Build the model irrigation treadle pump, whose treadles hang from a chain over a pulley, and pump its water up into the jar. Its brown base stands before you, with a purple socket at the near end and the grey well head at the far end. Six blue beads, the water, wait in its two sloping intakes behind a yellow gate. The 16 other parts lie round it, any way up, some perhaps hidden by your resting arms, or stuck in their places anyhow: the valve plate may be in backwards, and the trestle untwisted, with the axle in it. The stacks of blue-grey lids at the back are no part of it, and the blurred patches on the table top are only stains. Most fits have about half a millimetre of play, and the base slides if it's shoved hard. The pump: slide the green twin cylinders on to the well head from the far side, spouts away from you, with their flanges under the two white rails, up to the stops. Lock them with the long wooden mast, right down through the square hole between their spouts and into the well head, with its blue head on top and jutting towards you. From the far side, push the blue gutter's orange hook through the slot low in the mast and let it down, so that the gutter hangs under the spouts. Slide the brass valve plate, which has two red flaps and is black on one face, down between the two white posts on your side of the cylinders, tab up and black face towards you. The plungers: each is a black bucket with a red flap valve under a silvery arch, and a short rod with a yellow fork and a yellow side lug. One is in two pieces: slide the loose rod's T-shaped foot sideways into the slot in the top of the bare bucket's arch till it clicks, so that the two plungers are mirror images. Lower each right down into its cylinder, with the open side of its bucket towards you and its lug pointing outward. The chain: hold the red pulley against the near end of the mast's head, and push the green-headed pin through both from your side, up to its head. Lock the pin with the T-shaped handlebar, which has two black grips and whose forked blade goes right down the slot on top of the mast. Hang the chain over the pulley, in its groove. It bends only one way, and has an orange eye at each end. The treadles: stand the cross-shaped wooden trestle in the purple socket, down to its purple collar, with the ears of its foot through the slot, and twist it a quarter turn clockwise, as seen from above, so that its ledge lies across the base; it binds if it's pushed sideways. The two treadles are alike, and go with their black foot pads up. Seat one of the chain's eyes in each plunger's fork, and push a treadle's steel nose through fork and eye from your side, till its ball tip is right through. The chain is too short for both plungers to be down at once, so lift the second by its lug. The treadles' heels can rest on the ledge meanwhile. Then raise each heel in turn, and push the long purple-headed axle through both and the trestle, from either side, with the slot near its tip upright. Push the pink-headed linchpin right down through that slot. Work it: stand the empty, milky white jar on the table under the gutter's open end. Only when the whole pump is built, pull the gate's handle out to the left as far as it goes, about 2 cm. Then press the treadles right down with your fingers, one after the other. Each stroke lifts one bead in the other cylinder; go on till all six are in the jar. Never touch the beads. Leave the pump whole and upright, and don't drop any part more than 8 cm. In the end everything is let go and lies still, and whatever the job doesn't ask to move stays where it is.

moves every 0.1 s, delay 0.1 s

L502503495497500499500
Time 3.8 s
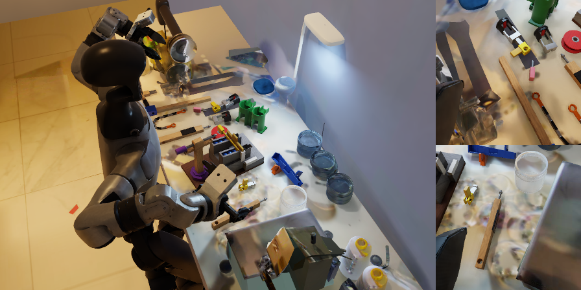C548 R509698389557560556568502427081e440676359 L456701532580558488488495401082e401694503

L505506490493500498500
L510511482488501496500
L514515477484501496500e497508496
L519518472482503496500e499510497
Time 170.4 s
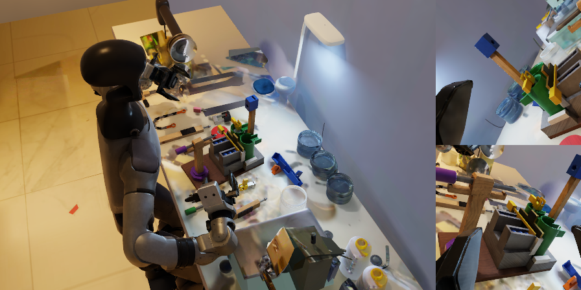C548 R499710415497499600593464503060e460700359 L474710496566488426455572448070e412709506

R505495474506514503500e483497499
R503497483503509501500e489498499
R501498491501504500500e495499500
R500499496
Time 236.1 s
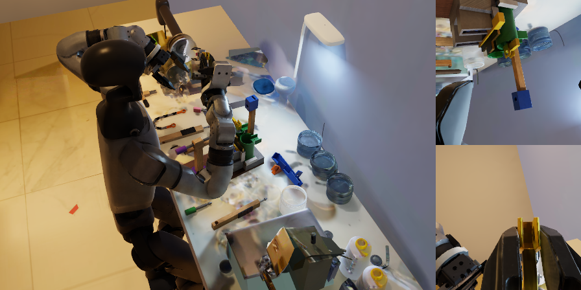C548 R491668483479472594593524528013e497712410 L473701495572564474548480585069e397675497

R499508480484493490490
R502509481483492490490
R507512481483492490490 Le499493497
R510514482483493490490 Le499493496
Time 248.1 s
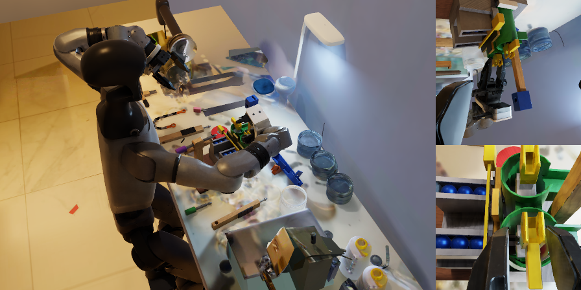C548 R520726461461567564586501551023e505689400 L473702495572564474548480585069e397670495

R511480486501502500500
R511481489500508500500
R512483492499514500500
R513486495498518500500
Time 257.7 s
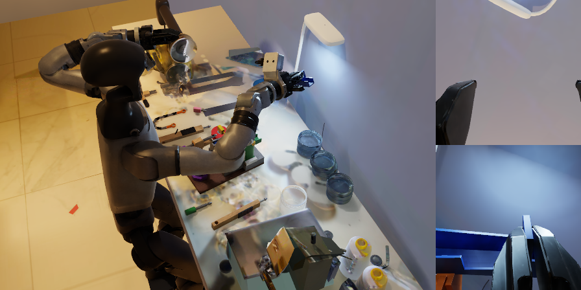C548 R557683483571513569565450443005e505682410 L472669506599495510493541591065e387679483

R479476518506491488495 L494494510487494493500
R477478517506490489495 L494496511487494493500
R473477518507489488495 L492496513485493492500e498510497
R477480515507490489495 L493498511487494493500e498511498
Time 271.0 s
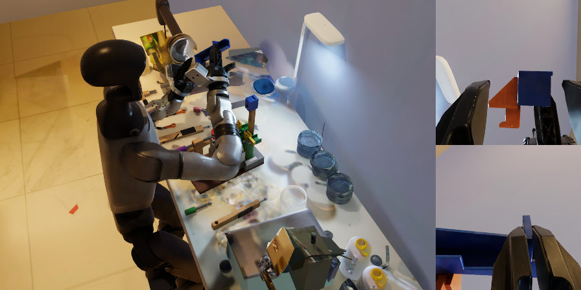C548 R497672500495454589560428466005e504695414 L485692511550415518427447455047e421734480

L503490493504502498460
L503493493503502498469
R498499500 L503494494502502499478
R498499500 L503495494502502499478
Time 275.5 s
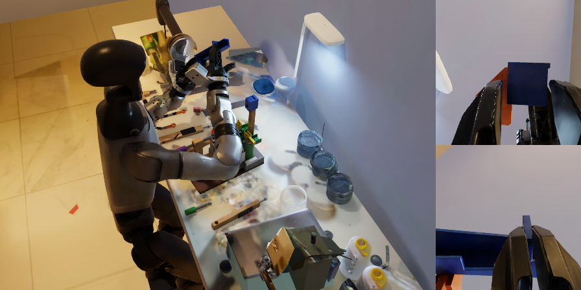C548 R497672500494454589560427466005e504695414 L487689507552415508425450456029e424735479

L498501502
L498501503
L498501503
L498501503
L498501503
L498501503
L498501503
L499501502
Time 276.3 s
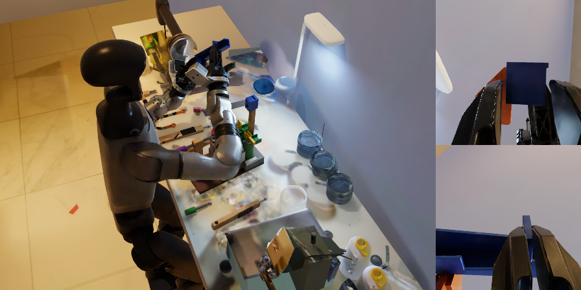C548 R497672500495454589560427466005e504695414 L487689508552415508425450456029e425735479

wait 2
L498501502
L498502503
L497503504
L497503504
L498502503500500500471
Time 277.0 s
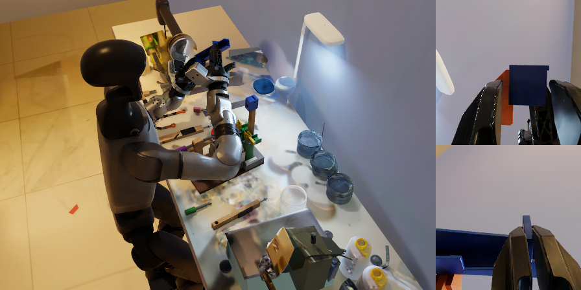C548 R497672500495454589560427466005e504695414 L486690508552415509426450455029e424735479

L499501502500500500471
L499501501500500500479
L499500501500500500479
L499500501500500500479
Le503501497
Le503501497
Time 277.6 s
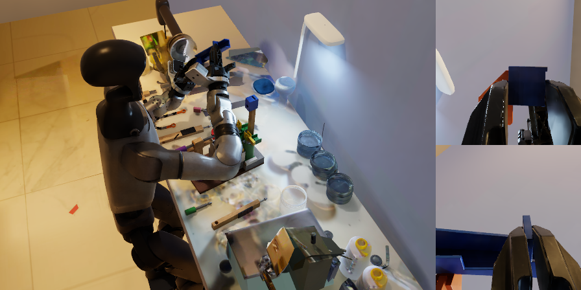C548 R497672500495454589560427466005e504695414 L486690509552415509426450455022e424735479

hold
hold
hold
hold
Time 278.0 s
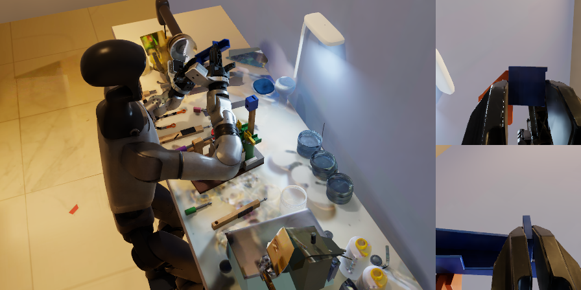C548 R497672500495454589560427466005e504695414 L486690509552415508426450456022e425735479

R500500500500500500518
R500499500500500500518
R501500500500500500513
hold
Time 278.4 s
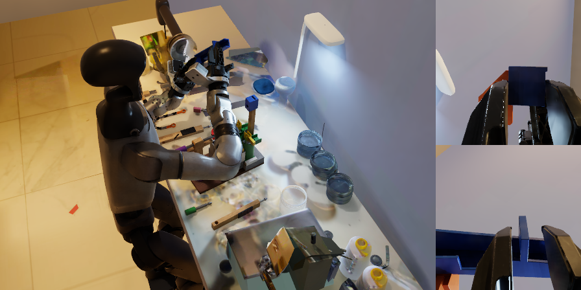C548 R497671500495453588560428465021e504695414 L486690509552415509426450455022e425735479

hold
R501502501
R500502501
R500506494
R500508488
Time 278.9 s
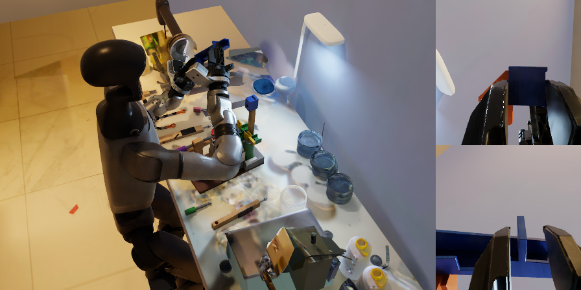C548 R498671500495453588560428465022e504695413 L486690509552415509426450455022e425735479

R499509486
R497507492
R497506494
R498507494
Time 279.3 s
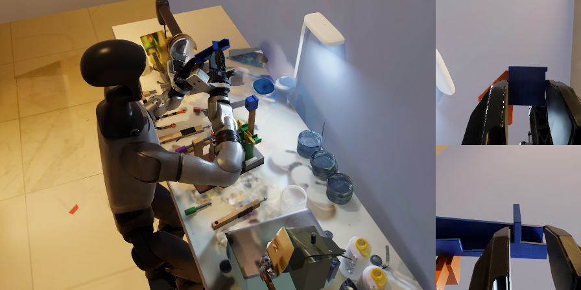C548 R498673496495453588560428465022e504696409 L486690509552415509426450455022e425735479

R498507493
R498507493
R498507493
R498507493
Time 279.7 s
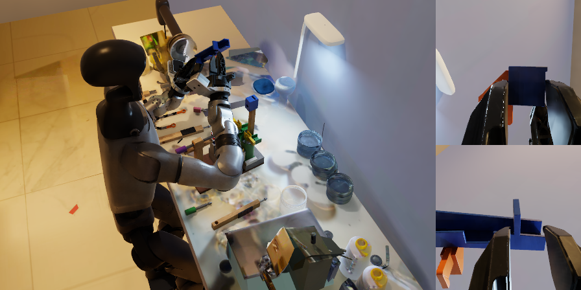C548 R498675493496453588560428465022e504697407 L486690509552415509426450455022e425735479

R498506495
R498504498
R498503500
R498503500
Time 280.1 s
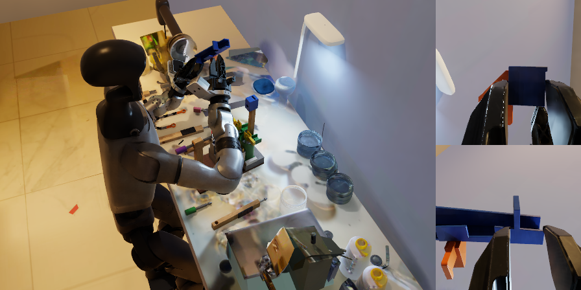C548 R498675492495453588560428465022e504698405 L486690509552415509426450455022e425735479

R498503500
R499504500
R499504500
R500504501
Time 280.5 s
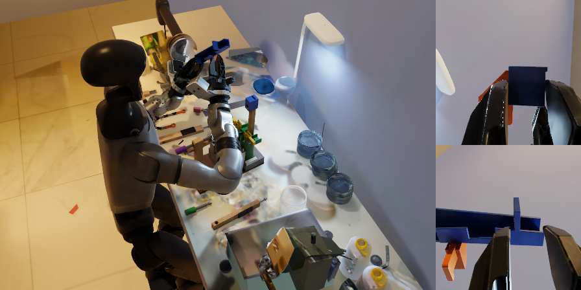C548 R498675491495453588560428465022e504698405 L486690509552415509426450455022e425735479

R499504501
R500504501
R499503501
R499503501
R499503501
R499503501
R499503501
R499503501
R500502500
hold
R503502499499501501500e500501498
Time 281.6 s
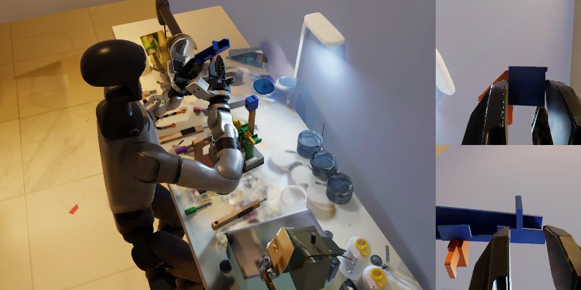C548 R498676491495453588560428465022e504698405 L486690509552415509426450455022e425735479

R510502496498503503500e499503494
R521503491497505506500e498506488
R534503485496508510500e496509482
R542504478495510512500e494511477
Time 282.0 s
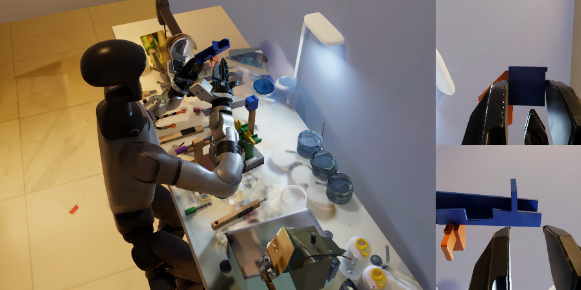C548 R503678490501456590562430465022e503699402 L486690509552415509426450455022e425735479

R547506471494511514500e491512472
R548509464494511516500e488511469
R546512457493511517500e485509466
R541514451492510517500e482507464
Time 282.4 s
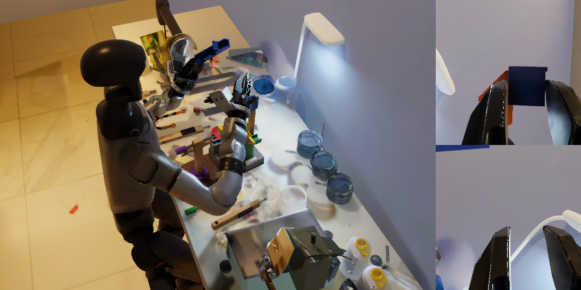C548 R520683479522467592569438462022e499704392 L486690509552415509426450455022e425735479

R533514447491508517500e479504463
R524513446490505516500e477500464
R514512447490503515500e476496466
R505510450490501514500e475492469
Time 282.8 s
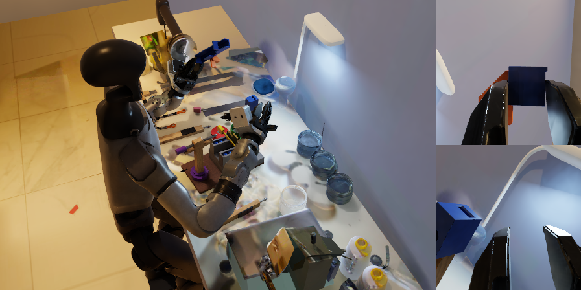C548 R532692459537487592577449462022e491705378 L486690509552415509426450455022e425735479

R496507456490498513500e476489472
R489504462489496512500e477486476
R483503468490494511500e479485479
R480502474490494509500e481484483
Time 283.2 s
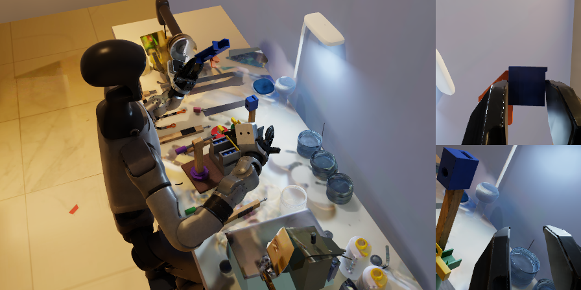C548 R531697443536508593586458471022e483702368 L486690509552415509426450455022e425735479

R479500480491493508500e484484486
R480499486493494507500e488486490
R484499490495495506500e491489493
R490499494497496504500e495493496
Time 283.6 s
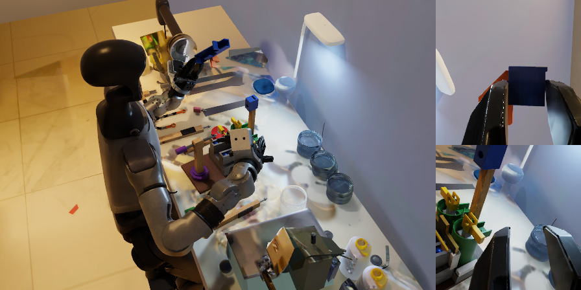C548 R524698436527521594592464481022e478697363 L486690509552415509426450455022e425735479

R495499497498498502500e498496498
R499501498
R500502499
R500502499
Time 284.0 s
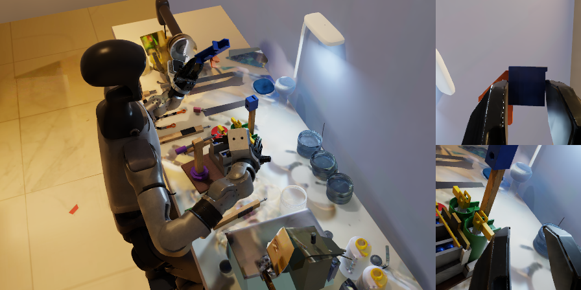C548 R522698436525523594593466484022e476696362 L486690509552415509426450455022e425735479

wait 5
R500502497501500502500e498503499
R499505492505500505500e493512499
R498509483510501508500e486523500
R498513473513502511500e478531501
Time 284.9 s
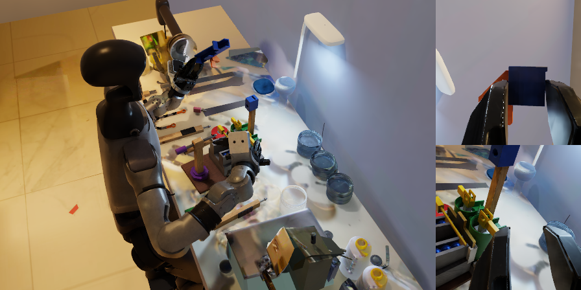C548 R521700434523521595595472484022e474699362 L486690509552415509426450455022e425735479

R497516464515504511500e471533503
R495519458515507511500e466531505
R492520457513508510500e464526506
R490518463510508507500e469519507
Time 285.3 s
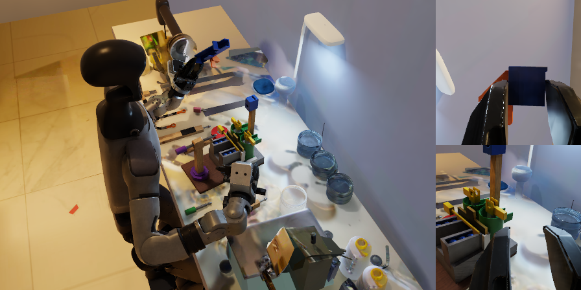C548 R520707421527507596596493473022e464710363 L486690509552415509426450455022e425735479

R492512474506505504500e479511505
R495505488502502501500e490505502
R498501496
R498501500
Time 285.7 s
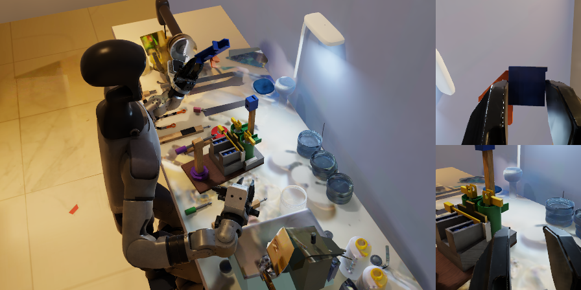C548 R518711413533501595595500467022e457714365 L486690509552415509426450455022e425735479

R498502500
R499502500
R499502501
R499502501
R498501501
R498501501
R498501501
R498501501
R498501501
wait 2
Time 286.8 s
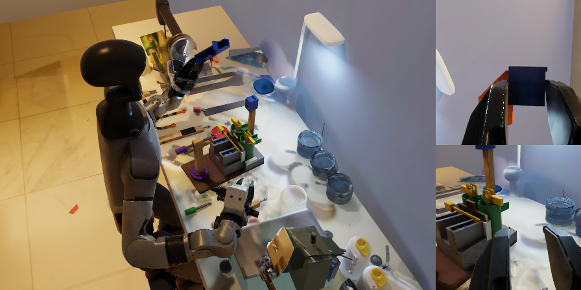C548 R518711412533502595595500467022e457714365 L486690509552415509426450455022e425735479

hold
hold
R500500500500500500540 L508494501499502503490
R500500500500500500540 L516488502498504506490
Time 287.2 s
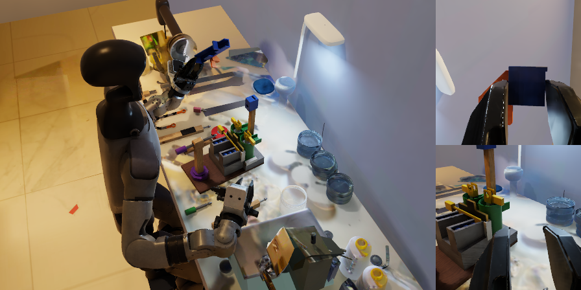C548 R518711413532502595595500468029e456714365 L486690509553415509426449456022e425735479

R500500500500500500533 L527484501497508510490
R500500500500500500514 L534484500496510513490
R500500500500500500505 L538488498495512516490e523496516
L540492497494512517490e527495514
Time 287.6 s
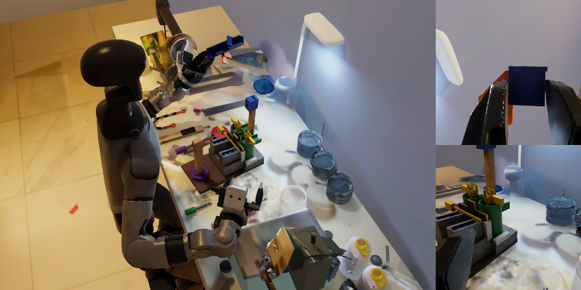C548 R518711413532502595595500468069e456714365 L496685509564423506430439464022e429734485

L526497499496508512490
L526502499497508513490
L530504497496510515490
L536506493496512518490e533495502
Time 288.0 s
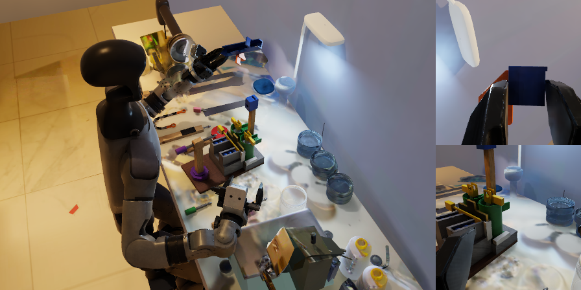C548 R518711413532502595595500468069e456714365 L507683508576435501438426475022e437732489

L535512491496513519490
L532518491497513519490
L530523489498513519490
L527527486498514519490
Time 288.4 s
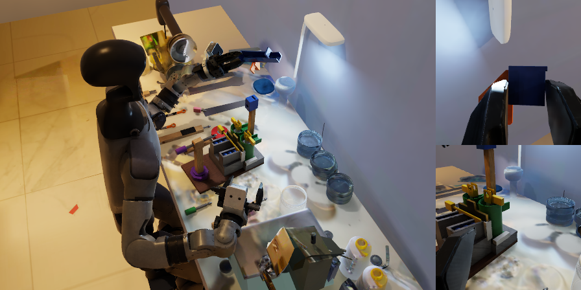C548 R518711413532502595595500468069e456714365 L520687505588454490453413486022e448730489

L524530483499515519490e526490495
L520533481499515518490
L517536480500515517490
L512525484500511512490
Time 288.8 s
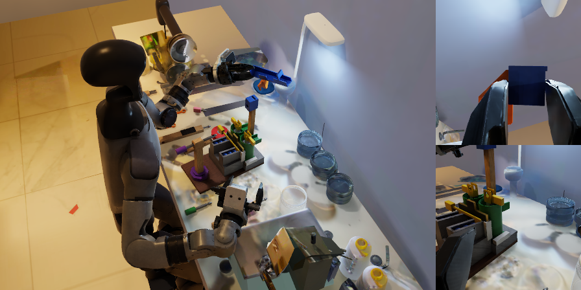C548 R518711413532502595595500468069e456714365 L528698500594474476472404494022e456727488

L510523483500511510490
L509527481501512510490e511493500
L508526482501511509490e512493499
L505528483501511509490
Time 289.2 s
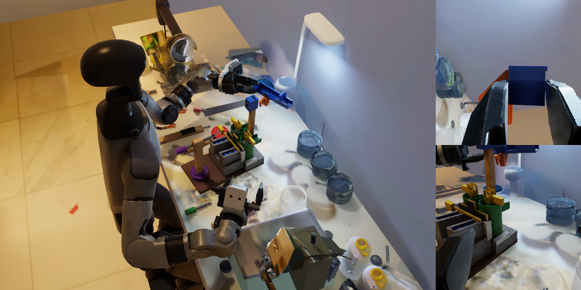C548 R518711413532502595595500468069e456714365 L531708495593488464486401496022e457726489

L503530483501511510490
L503527483501511509490
L503522485501510506490
L502519488501508504490
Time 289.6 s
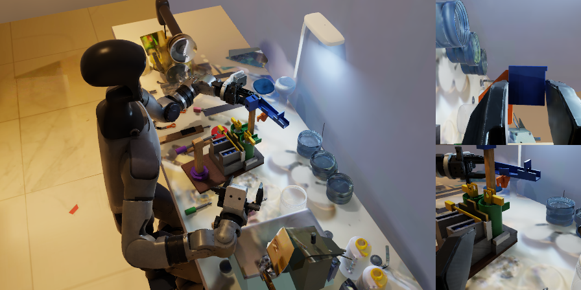C548 R518711413532502595595500468069e456714365 L532719491589500454497400496022e459724491

L502516489501507504490
L502511490501506503490
L502505494500504501490
L501503496
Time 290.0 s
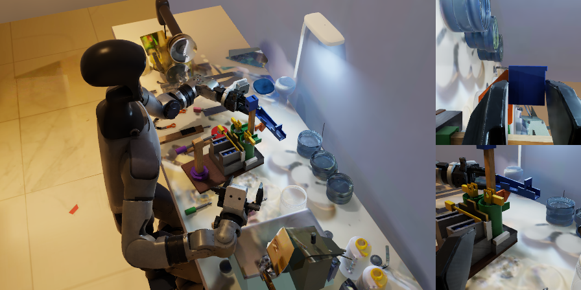C548 R518711413532502595595500468069e456714365 L532726488585505448503400494022e459723493

L501502496
L501502497
L501503498
L501502498
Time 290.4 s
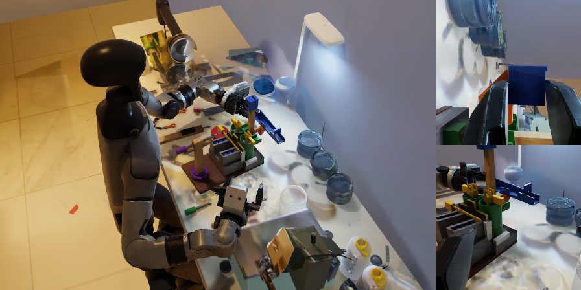C548 R518711413532502595595500468069e456714365 L531729487585505447503400494022e458723493

L501502498
L501502498
hold
L501498499
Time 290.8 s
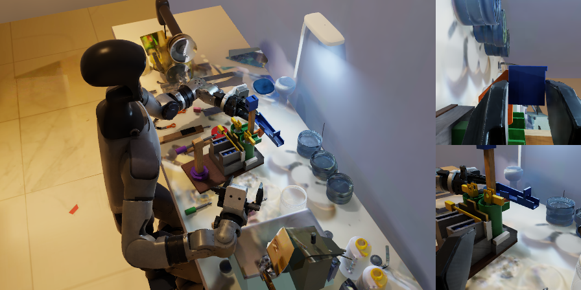C548 R518711413532502595595500468069e456714365 L531731486585505447503400494022e458723493

L502496500
L502496500
L502496500
L502495499
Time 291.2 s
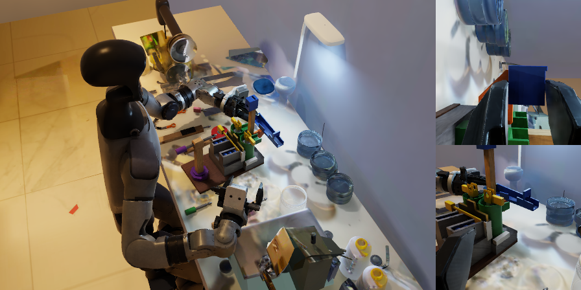C548 R518711413532502595595500468069e456714365 L531731486585506447503400494022e457723493

L502495499
L502495499
L502494499
L502494499
